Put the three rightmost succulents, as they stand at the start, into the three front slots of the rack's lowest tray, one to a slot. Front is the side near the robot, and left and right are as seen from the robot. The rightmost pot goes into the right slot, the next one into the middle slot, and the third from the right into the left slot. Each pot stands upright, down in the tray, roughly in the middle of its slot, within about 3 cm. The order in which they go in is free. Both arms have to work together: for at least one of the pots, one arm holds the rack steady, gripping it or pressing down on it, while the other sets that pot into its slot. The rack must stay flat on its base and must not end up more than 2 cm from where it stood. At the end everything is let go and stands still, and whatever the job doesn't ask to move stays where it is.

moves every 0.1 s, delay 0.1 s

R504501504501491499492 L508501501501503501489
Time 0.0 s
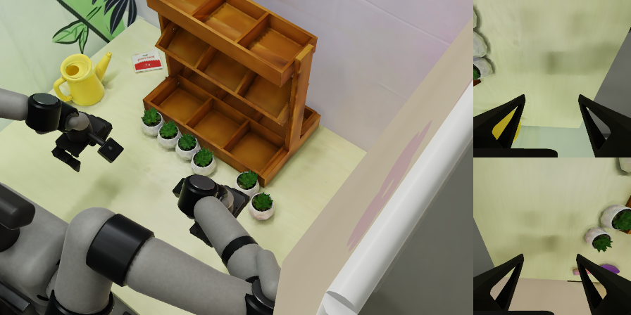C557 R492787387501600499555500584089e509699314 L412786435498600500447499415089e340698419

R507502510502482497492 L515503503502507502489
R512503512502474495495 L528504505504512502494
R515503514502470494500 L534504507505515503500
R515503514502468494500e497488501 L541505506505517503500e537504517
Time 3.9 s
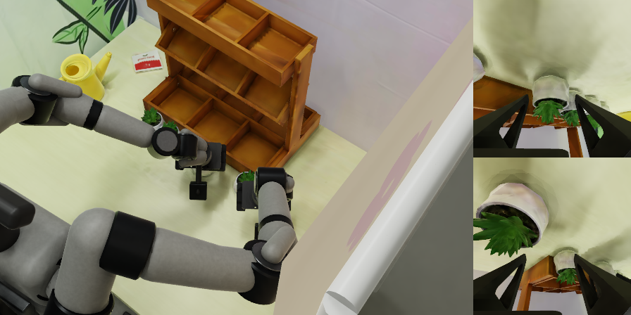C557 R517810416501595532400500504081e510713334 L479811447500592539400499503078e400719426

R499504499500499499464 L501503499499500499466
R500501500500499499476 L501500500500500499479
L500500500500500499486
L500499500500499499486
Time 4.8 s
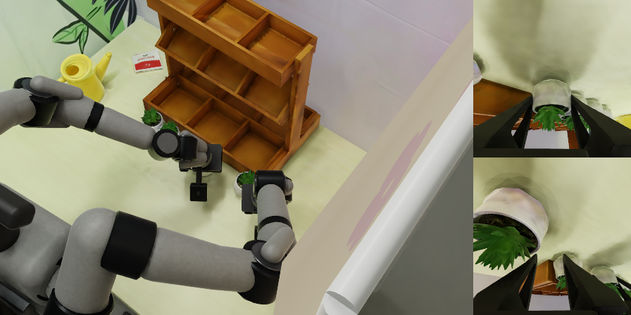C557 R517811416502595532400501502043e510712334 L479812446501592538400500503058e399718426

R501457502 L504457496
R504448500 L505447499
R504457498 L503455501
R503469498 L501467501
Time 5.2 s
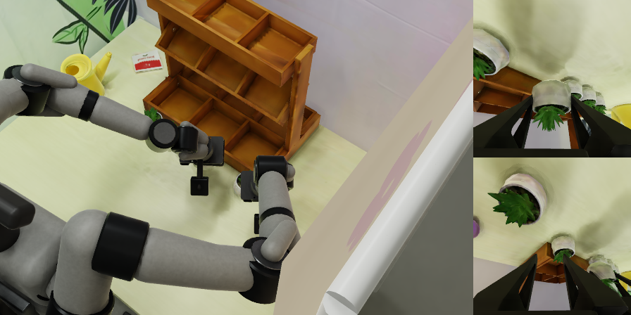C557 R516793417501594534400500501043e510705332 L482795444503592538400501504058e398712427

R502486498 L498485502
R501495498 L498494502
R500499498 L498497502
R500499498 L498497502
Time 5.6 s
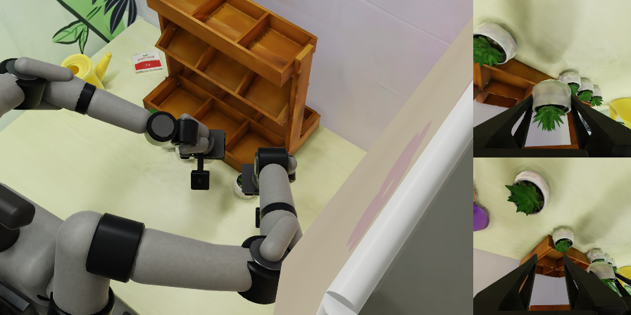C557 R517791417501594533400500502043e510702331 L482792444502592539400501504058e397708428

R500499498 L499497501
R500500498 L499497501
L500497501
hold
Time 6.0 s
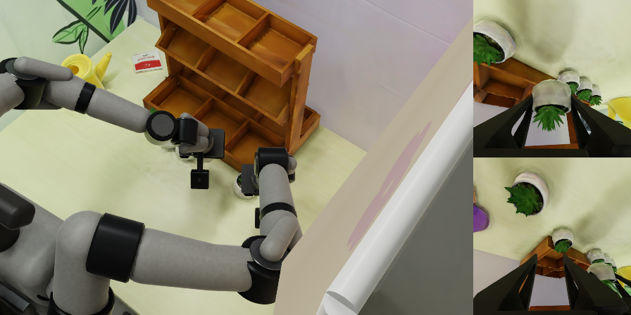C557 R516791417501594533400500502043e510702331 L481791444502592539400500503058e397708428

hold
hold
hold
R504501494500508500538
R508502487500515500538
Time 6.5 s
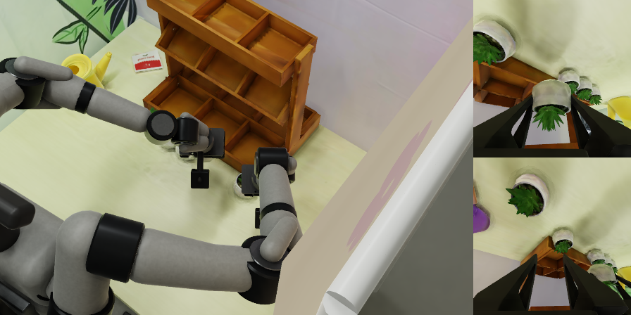C557 R517791416502595532400500506056e510701329 L481791444501592539400500503058e397708428

R514504479500523500525
R518505475501528500506
R517507472500529500500
R517508472500528500500
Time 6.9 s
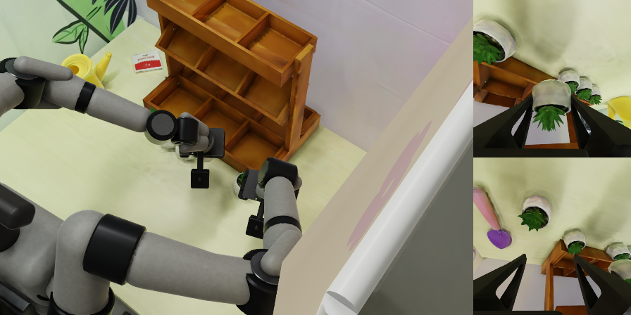C557 R521791408512595530407500536080e510699323 L481791444501592539400500503058e397708428

R513506480500521500500
R510505484500515500500
R505503492501508500500
R501502497500503500500
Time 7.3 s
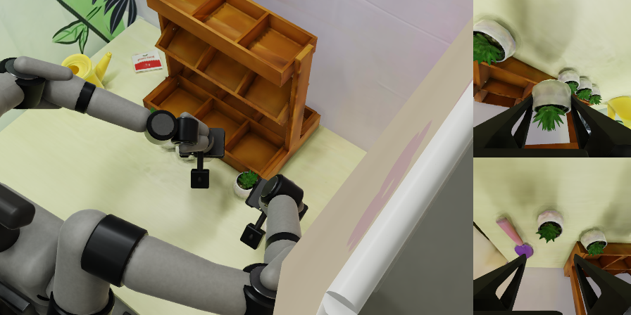C557 R526792401519595526419500559080e510697318 L481791444501592539400500503058e397708428

R500503500
R500502500
R501502500
R501502500
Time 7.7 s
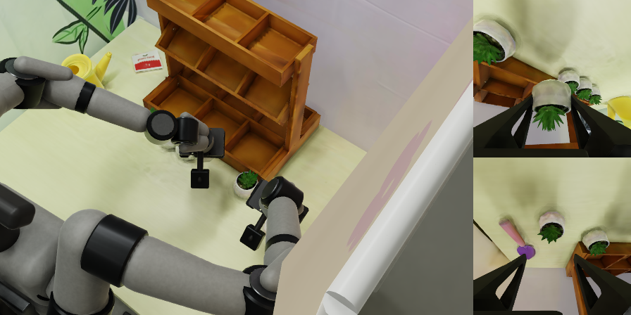C557 R526793400520595526420500560080e510697318 L481791444501592539400500503058e397708428

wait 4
R500513502
R501526503501500500500
R500536502
R499537501
R498527501
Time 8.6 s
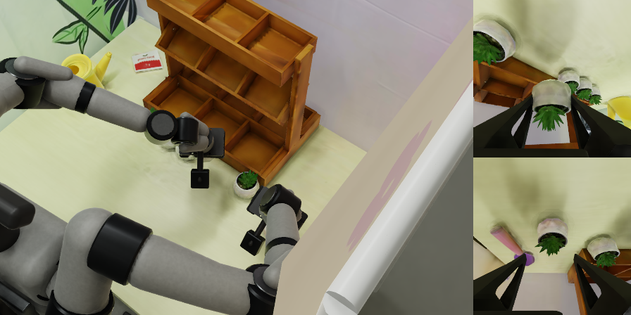C557 R527802401521594526421501561080e510702320 L481791444501592539400500503058e397708428

R498518501
R500512502
R502510502
R501507501501499500464
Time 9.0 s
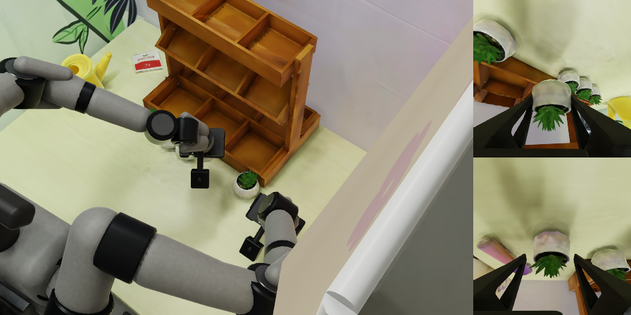C557 R526811401520595525421501561080e511707322 L481791444501592539400500503058e397708428

R501502502501499500464
R502499502501500500477
R502499502501500499487
R502499501501500499487
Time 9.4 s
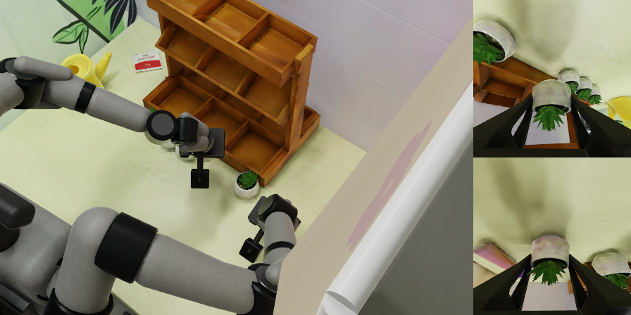C557 R526811401520595526420500561058e511708322 L481791444501592539400500503058e397708428

R501499501500499500487
R501486500
R501473501
R502456501
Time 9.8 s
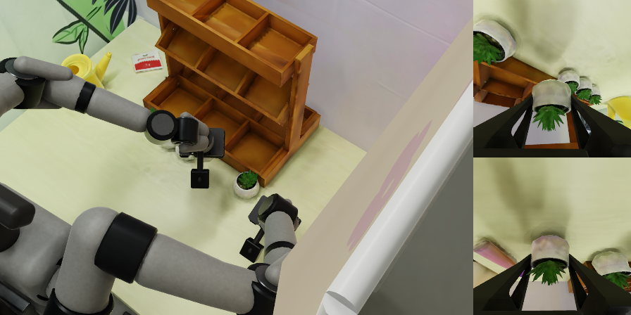C557 R526808401520594526420500560058e511705321 L481791444501592539400500503058e397708428

R501447501
R502456500
R502468499
R501484499
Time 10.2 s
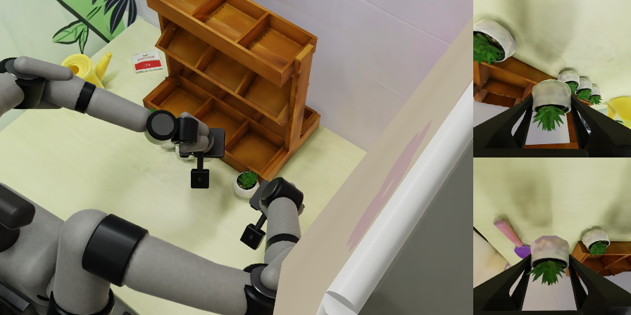C557 R527793402519594527420499560058e510697318 L481791444501592539400500503058e397708428

R499494499
R499497499
R499498499
R499497500
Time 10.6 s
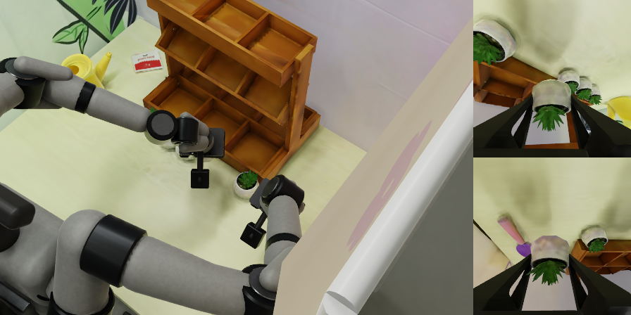C557 R527791401519594527420499560058e509696317 L481791444501592539400500503058e397708428

R499498500
hold
hold
hold
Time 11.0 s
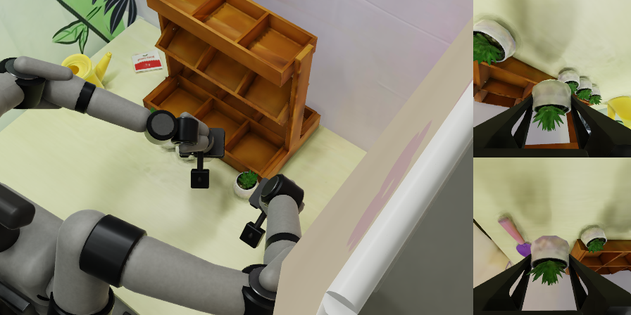C557 R526791401519594527420500560058e510696318 L481791444501592539400500503058e395707428

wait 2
R494500514 L493500512500506500490
R488500528 L485500525500512500490
R478499548501498500490 L475500544500516500490
R473500556 L470499553501519499490
R471501559501498500490 L467499559501520499490
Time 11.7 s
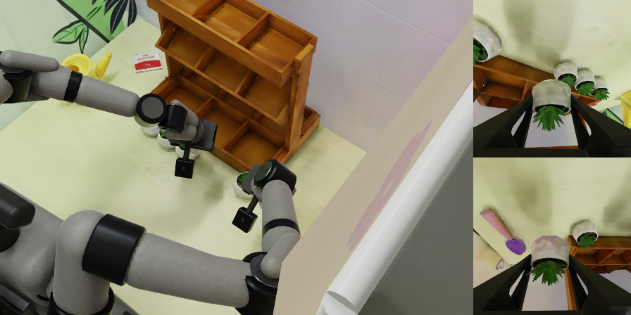C557 R520790415520594526420501560058e510700327 L474791456510593536403500526058e389704429

R470502558500497501490 L466500557501520500490
R471503557500497501490 L469500554501521500490
R470503557 L470500551500521500490
R475507552500498501490 L478504546500517500490
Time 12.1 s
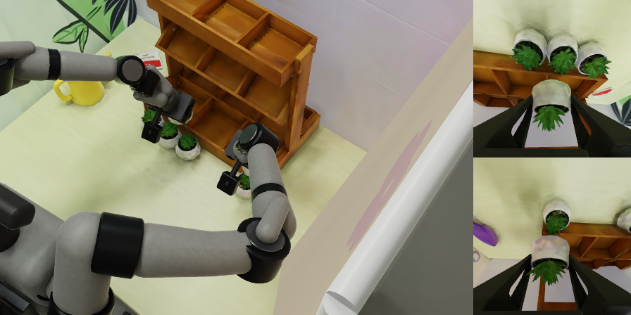C557 R511789438520594527418501558058e507707345 L462791479521592533416500554058e385702430

R482510548 L487510540499513500490
R499518537 L507521524498508499490
R509523529 L519529513497504499490
R509532517 L519536503497502500490
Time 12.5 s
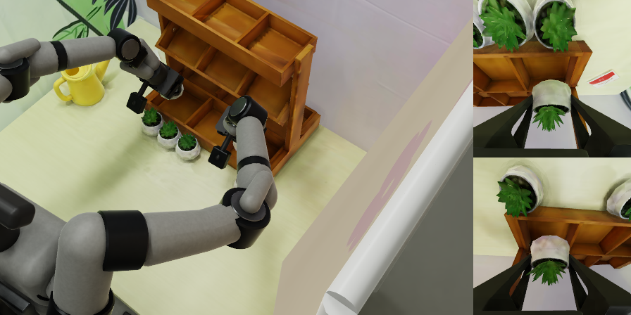C557 R510794454520594527418501557058e501715360 L460794496525591533422499562058e394707429

R503536510 L513539496497501500490
R497534505 L508537492497501500490
R494528504 L504532492
R496520502 L502525492
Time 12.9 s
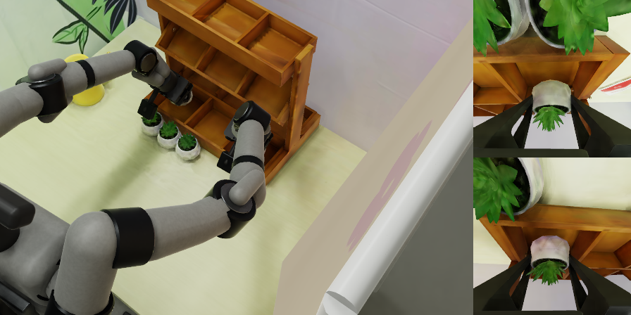C557 R512806456520594526418501557058e496721366 L463805497525591533422499562058e406716426

R498515501 L500520492
R499509502501500501517 L501512493498501500516
R499505502501500501517 L501507495498501500516e494509502
R499503501500499500514 L502504495499501500514e495507501
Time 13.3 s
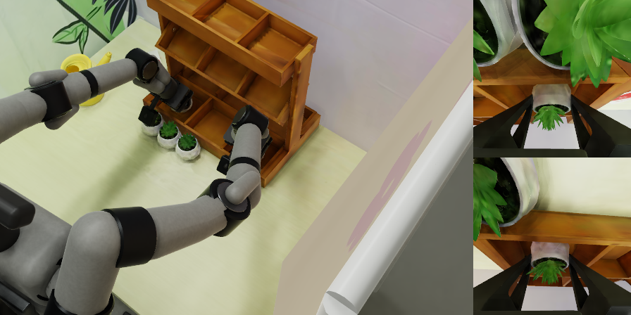C557 R512809456519594527417501556072e494723368 L463809496525592531422500562071e406721427

R500503500 L501503496
R499503500 L496505498
R499503500 L497503501
R500502500 L499503499
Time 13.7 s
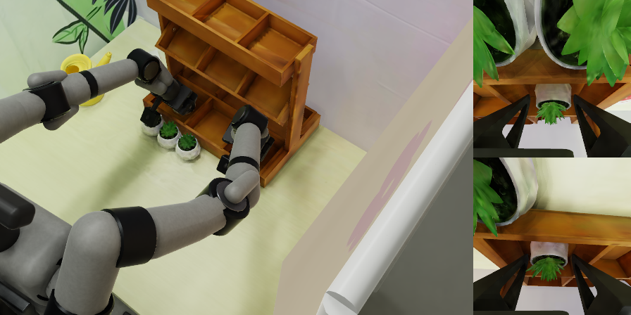C557 R512809457520594527417501556073e494723369 L464809496525592531422500563073e405721427

L500503497
L500503498
hold
hold
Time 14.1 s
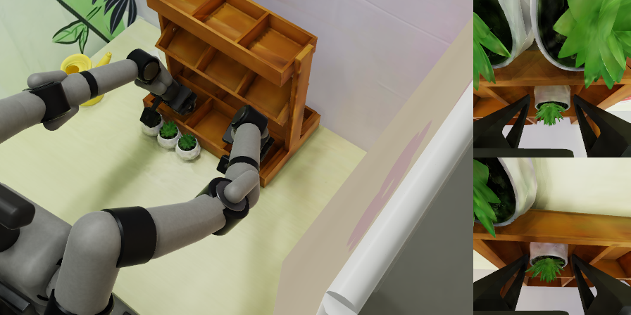C557 R512810457520594527417501556073e493723369 L463810495525592530422500563073e405721427

hold
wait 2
R498486498500501501500 L499486499
R497471496 L498473498
R492459482501500500508 L489455502506500497500
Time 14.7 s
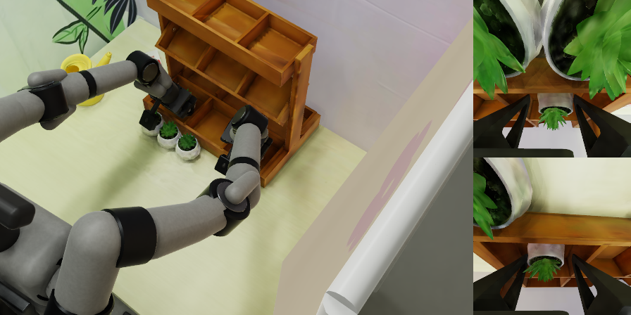C557 R510808456517595527418499556073e495721366 L463810492525593527423502563073e402719427

R490455470501500498508 L482444504511499493500
R500473451501504497505 L460467517507498497473
R512488440501506496500 L447487538504497500473
R517498445500506497500 L456501534501499501484
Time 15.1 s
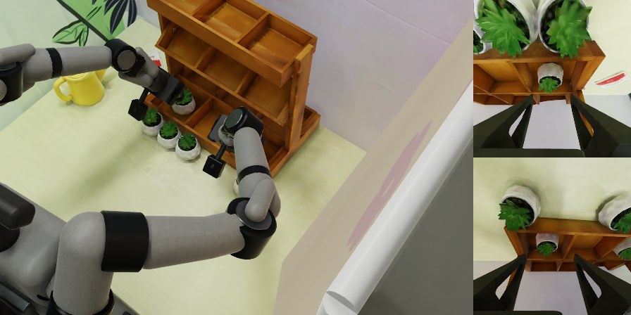C557 R504794444517594530417498556080e505712352 L456795495530588536423501564053e386708431

R514500458500505498500 L475504518
R506498481501504499500 L494504505
R499499493 L503502498
R498499500 L505500496
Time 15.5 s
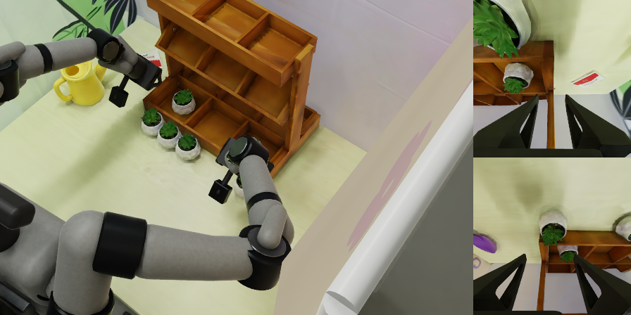C557 R509794430522593529420500560080e509707338 L446795504529588537422499563045e384709431

R498499500 L502500497
R498499499 L501500497
L501500497
hold
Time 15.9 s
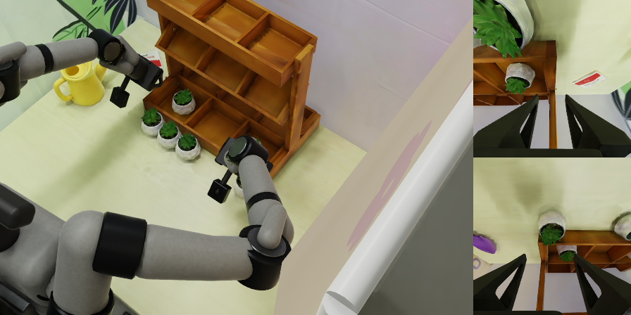C557 R508794430521593529420499560080e509707338 L446796504529588537422499563045e384709431

hold
hold
R500513501498499501500 L503509502
R500526502496499502500 L506518504499499500500
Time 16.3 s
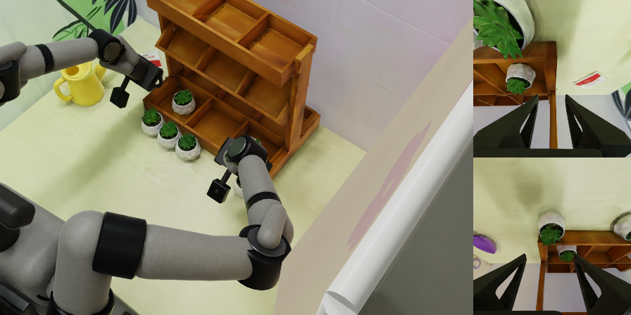C557 R508794431521593529421500561080e509709339 L446796504530588537423500563045e386710431

R500535503497499502500 L505528503
R498538500 L505531499
R497527501 L504524498
R498518501 L503516499
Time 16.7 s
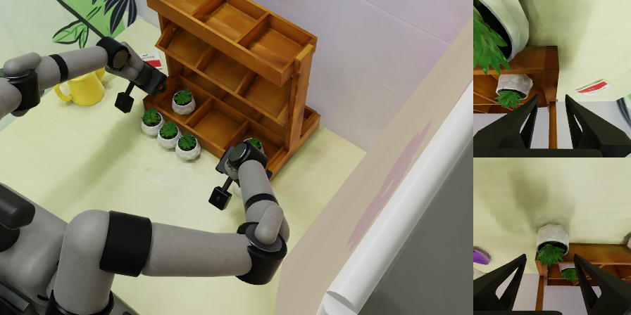C557 R508808430520595524420502560080e508714343 L447806505529589535422500562045e393716430

R500512502 L503510501
R502511502 L501509502
R501508501501500500464 L500507501501500499464
R501504501501500500464 L500503501501500499464
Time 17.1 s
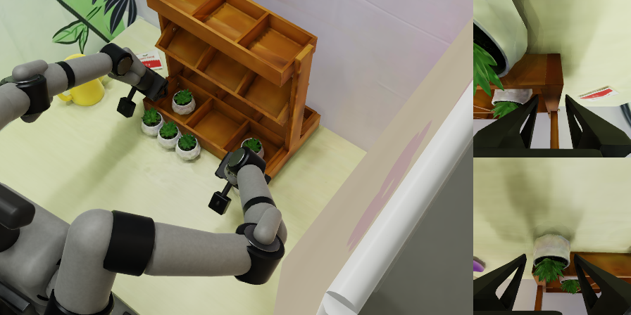C557 R508811430520595524420501560068e507717344 L448809505529589536422500563032e396719429

R501501502501500500477 L500500502501500500477
R500501502501500500487 L501499501501500500487
R500501501501500500487 L500499501501500500487
R500501501501500500487 L499500502501499500487
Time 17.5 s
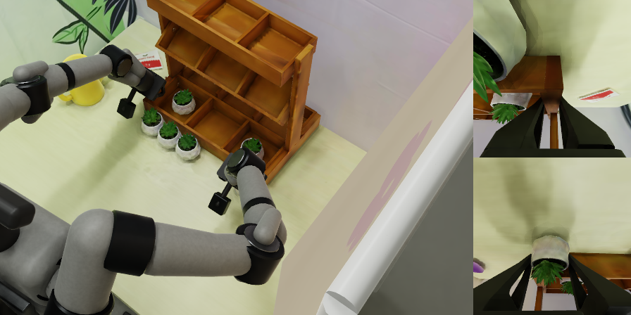C557 R508811430520595525420501560058e508717344 L448809505530589536422501563022e396719429

R499488500
R499475498 L501501501
R498458496 L499501501
R501447494
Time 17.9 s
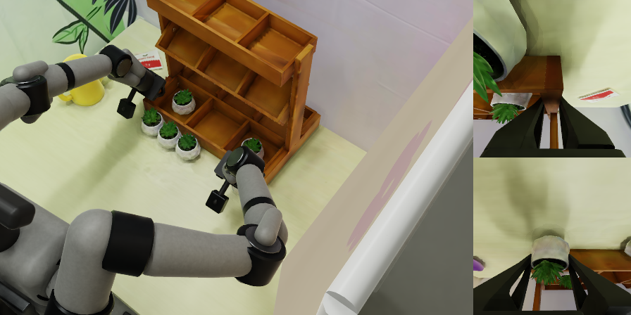C557 R506804431519595527420499560058e508713342 L448809505530589536422501562022e396719429

R501456494
R501469494
R500486494
R499496495
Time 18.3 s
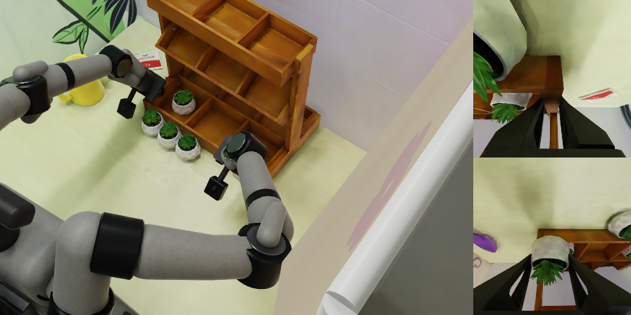C557 R507790430520594528421499561058e509705338 L448809505530588536422501562022e396719429

R500500497
R500500497
R500500497
R499500497
R500499498
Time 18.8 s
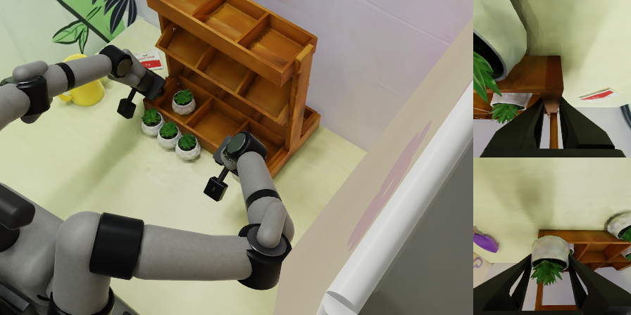C557 R507791429520594527420500561058e509705337 L448809505530588536422501562022e396719429

hold
hold
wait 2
R490500514
R480500528500499501490
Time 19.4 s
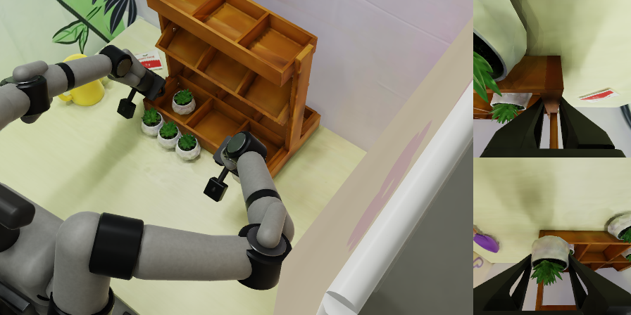C557 R507791429521594525421501561058e508706341 L448809505530588536422501562022e396719429

R465500547501497501490
R461499556501497501490
R458500558500497501490
R456501556500497502490
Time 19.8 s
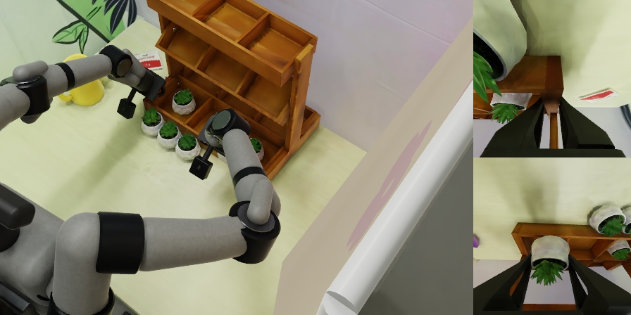C557 R496790446520594526419501559058e504710352 L448809505530588536422501562022e396719429

R459502555501497501490
R464503554501497500490
R484512544
R499519536
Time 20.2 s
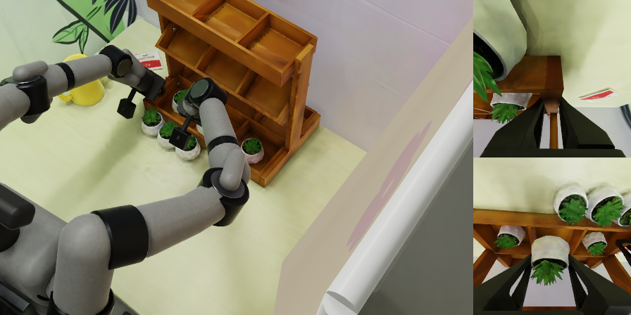C557 R483791469520594527417501556058e490716373 L448809505530588536422501562022e396719429

R505530523
R504536514
R496536507
R488532504500498503490
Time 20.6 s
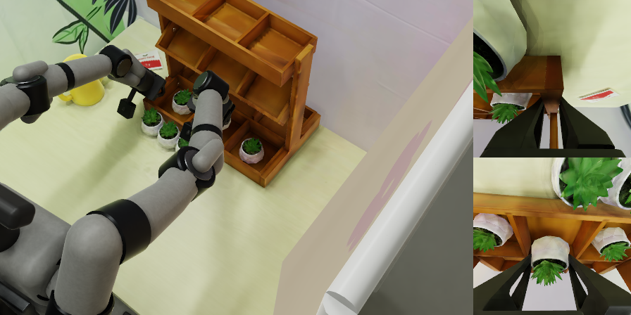C557 R490801475521594527418502557058e478719383 L448809505530588536422501562022e396719429

R487525502500498503490
R492521499
R493512500500499502517
R493505501500499502517
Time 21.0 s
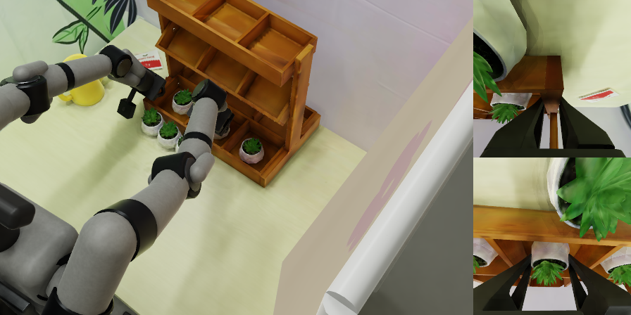C557 R489811475520595526418502557060e473726386 L448809505530588536422501562022e396719429

R493501502501499502514
R495502501
R496502500
R502502501
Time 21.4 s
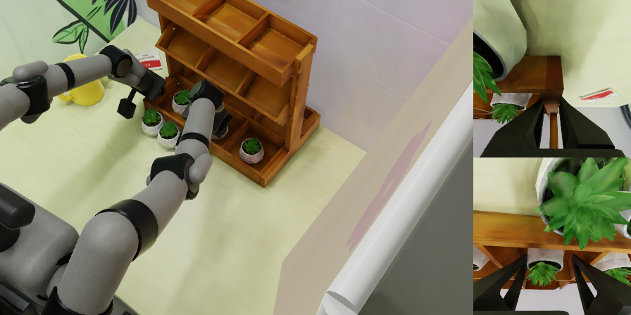C557 R486810475517595526416500555073e472727386 L448809505530588536422501562022e396719429

R501500501
R498502499
R496502499
hold
